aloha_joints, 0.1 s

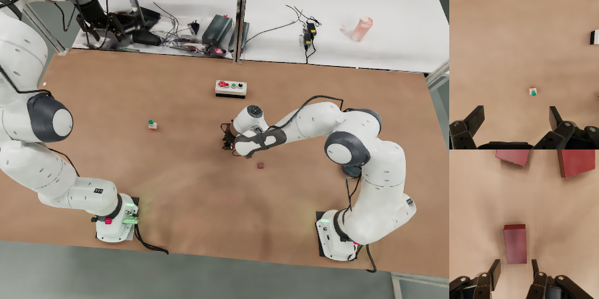R joints 31 39 22 -113 3 164 130, 379 36 23, -4 34 -94, -100 -9 1, 46. L joints -1 6 -1 -80 -3 86 1, 584 515 483, 0 -8 -100, -3 -100 8, 88. Camera -141 14 1178, 39 1 -92, 8 -100 2
[-0.019, 0.110, -0.009, -1.399, -0.053, 1.497, 0.024, 1.00, 0.547, 0.685, 0.389, -1.965, 0.060, 2.857, 2.274, 0.53]

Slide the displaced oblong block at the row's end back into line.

[-0.019, 0.110, -0.009, -1.399, -0.053, 1.497, 0.024, 1.00, 0.544, 0.661, 0.391, -1.981, 0.061, 2.849, 2.277, 0.53]
